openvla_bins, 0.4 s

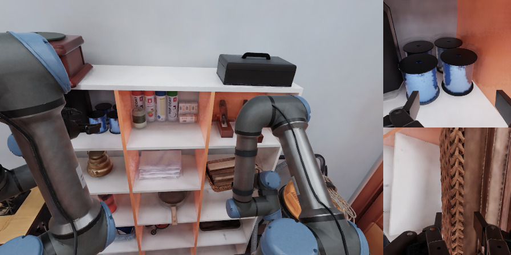R 259 312 1105, -23 33 92, -19 -94 29, 40. L -438 -18 876, 18 -21 96, 98 16 -15, 88. Camera 593, 6 -85 -52

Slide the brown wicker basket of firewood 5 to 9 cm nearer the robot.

134 101 97 128 128 128 254 128 128 128 128 128 128 254
